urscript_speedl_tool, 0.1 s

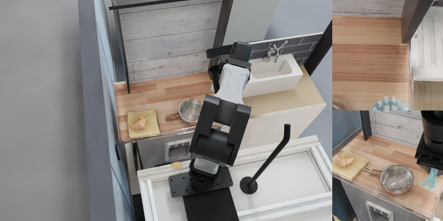R 190 813 558, -9 85 52, 98 -2 21, 16. Camera 903, 1 85 52, 100 -1 0

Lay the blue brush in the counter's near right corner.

speedl(in_tool([-0.046, -0.001, 0.062, 0.00, 0.00, 0.00]), a=5)
rq_move(255)
